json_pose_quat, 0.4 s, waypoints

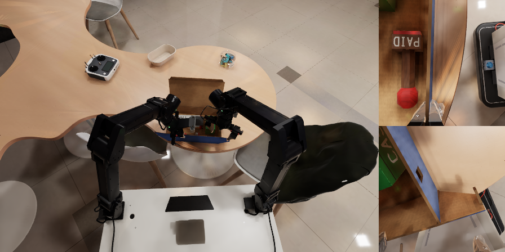R 287 -151 94, -7 4 -100, -54 -84 0, 74. L 309 18 57, -7 -42 -90, -99 12 2, 2. Camera -145 12 875, 53 -3 -85, -5 -100 1
{"right": {"position": [0.287, -0.151, 0.094], "rotation": [0.009, -0.958, 0.282, 0.040], "gripper": 0.074}, "left": {"position": [0.309, 0.018, 0.057], "rotation": [0.170, 0.649, -0.729, 0.139], "gripper": 0.002}}

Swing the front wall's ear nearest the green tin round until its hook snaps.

{"right": {"position": [0.289, -0.147, 0.066], "rotation": [0.012, -0.948, 0.316, 0.035], "gripper": 0.075}, "left": {"gripper": 0.000}}
